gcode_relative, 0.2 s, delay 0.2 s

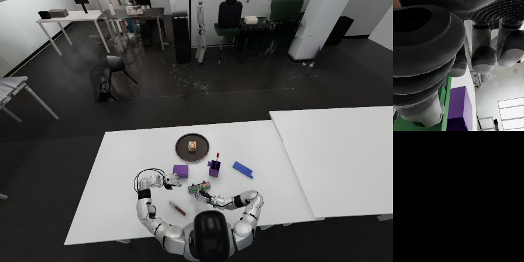R 274 17 78, 90 11 -43, 12 -99 -1, 19, tips -6 -84 129, -7 -116 130, 4 -79 86, 19 -84 84, 33 -87 74. L 285 167 121, -1 -1 -100, 26 -97 1, 33, tips -13 74 135, -14 120 134, -1 79 85, 14 83 83, 28 83 77. Camera -73 42 1062, 64 -2 -77, -6 -100 -2

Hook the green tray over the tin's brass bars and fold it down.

T1 G91 G1 X-2.1 Y-1.2 Z0.6 A-0.2 B0.2 C2.4 S0.0
T2 G91 G1 X0.0 Y0.0 Z0.0 A0.0 B0.0 C0.0 S35.4
